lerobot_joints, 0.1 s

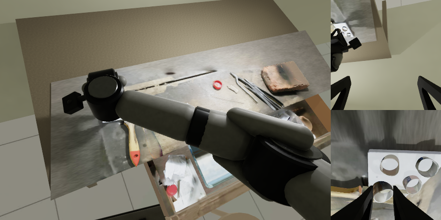R joints -50 1 -67 -68 -34 52 -78, 501 17 44, 2 -13 -99, 100 9 1, 24. L joints 50 82 115 -138 23 -66 -91, 282 244 336, 58 2 -82, 1 100 3, 89. Camera 248 45 579, 38 -29 -88, -22 -95 22
{"right_j1.pos": -50.1, "right_j2.pos": 1.0, "right_j3.pos": -66.9, "right_j4.pos": -68.4, "right_j5.pos": -34.4, "right_j6.pos": 52.4, "right_j7.pos": -78.4, "right_grip.pos": 27, "left_j1.pos": 50.4, "left_j2.pos": 82.0, "left_j3.pos": 115.1, "left_j4.pos": -138.2, "left_j5.pos": 22.6, "left_j6.pos": -66.4, "left_j7.pos": -91.5, "left_grip.pos": 99}

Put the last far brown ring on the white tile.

{"right_j1.pos": -48.8, "right_j2.pos": 0.3, "right_j3.pos": -66.8, "right_j4.pos": -66.4, "right_j5.pos": -34.7, "right_j6.pos": 51.1, "right_j7.pos": -77.3, "right_grip.pos": 15, "left_j1.pos": 50.5, "left_j2.pos": 81.7, "left_j3.pos": 115.2, "left_j4.pos": -138.8, "left_j5.pos": 22.4, "left_j6.pos": -66.0, "left_j7.pos": -91.1, "left_grip.pos": 99}
